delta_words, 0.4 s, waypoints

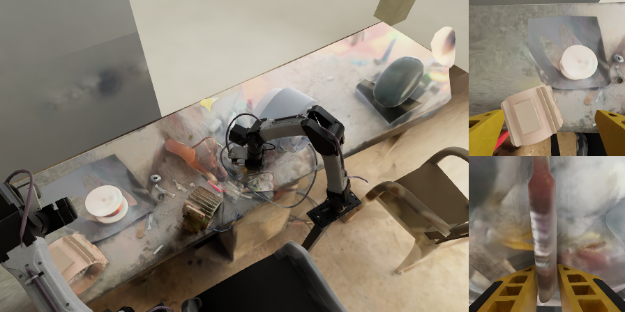R 93 1020 662, 2 99 10, 14 -10 98, 17. L -475 719 292, -30 83 47, 84 0 55, 91. Camera 1037, 1 82 57, 100 -2 0

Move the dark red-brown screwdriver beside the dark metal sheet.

R left 25 up 74 near 5 tipnear 4 cw 5 tipleft 6 close 7 L right 31 down 30 away 123 tipaway 15 ccw 2 tipright 11 close 14
